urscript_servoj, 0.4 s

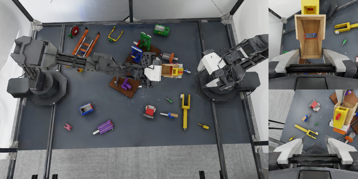R joints 21 -48 33 -2 74 3, -72 -277 299, -17 46 -87, 94 35 0, 53. L joints -5 18 -1 48 29 -21, 11 -124 214, 25 -77 -58, -88 7 -47, 51. Camera -319 -13 968, 30 1 -95, -2 -100 -1
servoj([0.3682, -0.8319, 0.5782, -0.0325, 1.2892, 0.0538]) # right
rq_move(36) # right
servoj([-0.0943, 0.3113, -0.0236, 0.8292, 0.5052, -0.3652]) # left
rq_move(46) # left

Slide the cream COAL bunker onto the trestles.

servoj([0.3682, -0.8316, 0.5777, -0.0315, 1.2892, 0.0538]) # right
rq_move(37) # right
servoj([-0.0885, 0.3735, -0.1579, 0.7624, 0.7248, -0.5316]) # left
rq_move(213) # left
